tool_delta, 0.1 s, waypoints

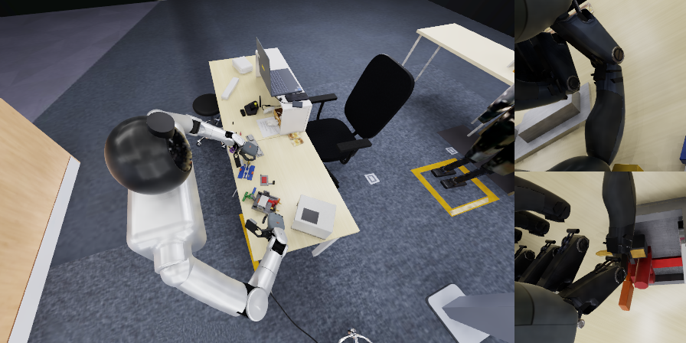R 34 1010 334, -34 94 2, 6 0 100, 37, tips 22 90 50, 6 151 132, -22 87 78, -43 102 82, -63 120 75. L -50 1058 796, 0 100 1, -98 0 21, 0, tips 21 -62 66, 12 -118 126, -18 -101 59, -38 -117 63, -56 -130 67. Camera 1081, 0 83 56, 100 0 0

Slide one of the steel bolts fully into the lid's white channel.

R501500500499499500503t500501499i500500500 L510501501500500501500t500501499
